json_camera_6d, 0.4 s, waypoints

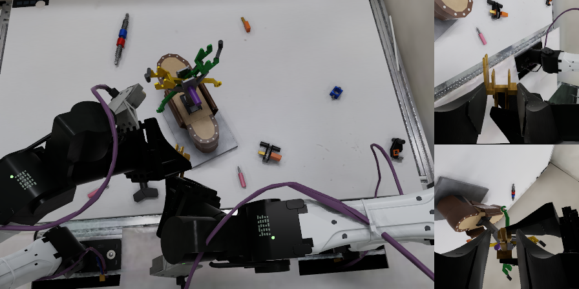R -74 72 595, -63 -17 76, -69 -34 -64, 33. L -73 33 595, 70 -18 69, 69 -8 -72, 39. Camera 804, -1 -33 -94
{"right": {"position": [-0.074, 0.072, 0.595], "rotation": [-0.364, 0.926, -0.098, -0.690, -0.339, -0.640], "gripper": 0.033}, "left": {"position": [-0.073, 0.033, 0.595], "rotation": [-0.182, -0.981, -0.070, 0.689, -0.077, -0.721], "gripper": 0.039}}

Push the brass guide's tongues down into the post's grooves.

{"right": {"position": [-0.076, 0.065, 0.577], "rotation": [-0.377, 0.921, -0.100, -0.667, -0.345, -0.660], "gripper": 0.033}, "left": {"position": [-0.073, 0.035, 0.595], "rotation": [-0.176, -0.982, -0.068, 0.691, -0.074, -0.719], "gripper": 0.000}}
